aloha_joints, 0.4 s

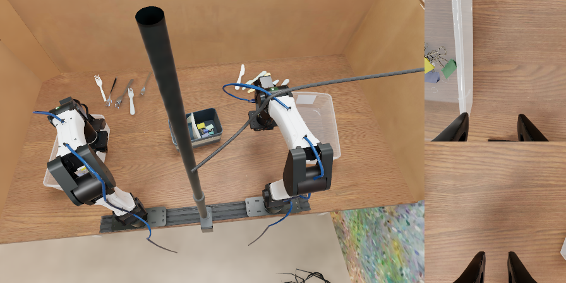R joints 5 79 66 -68 1 5, 268 -232 164, 16 0 -99, 0 -100 0, 19. L joints 26 88 72 -72 -3 26, 240 374 148, -1 5 -100, -1 -100 -5, 39. Camera -188 -23 965, 46 -2 -89, -9 -100 -2
[0.449, 1.530, 1.251, -1.251, -0.052, 0.452, 0.42, 0.090, 1.380, 1.159, -1.182, 0.009, 0.082, 0.21]

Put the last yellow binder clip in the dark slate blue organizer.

[0.688, 1.619, 1.376, -1.278, -0.005, 0.792, 0.48, 0.090, 1.380, 1.159, -1.182, 0.009, 0.082, 0.21]
